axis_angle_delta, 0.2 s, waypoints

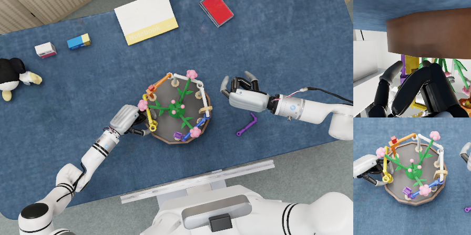R 381 -189 222, 74 -12 -66, 2 99 -15, 48, tips -23 95 124, -38 136 140, -30 83 79, -44 83 63, -60 81 54. L 315 106 76, -42 -88 -20, 90 -43 1, 35, tips 19 95 124, 41 126 141, 32 81 77, 43 81 61, 56 86 48. Camera 225 42 1008, 10 -2 -99, -24 -97 0

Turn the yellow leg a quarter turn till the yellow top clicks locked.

right position: 0.0 0.0 0.0; gripper: 5.2; thumb: 0.0 0.0 0.0; index: 0.0 -0.1 0.0
left position: 0.0 0.0 0.2; rotation: 0.33 -0.07 -0.94 9.8; gripper: 4.2; thumb: 0.0 0.0 -0.1; index: 0.0 -0.1 0.0
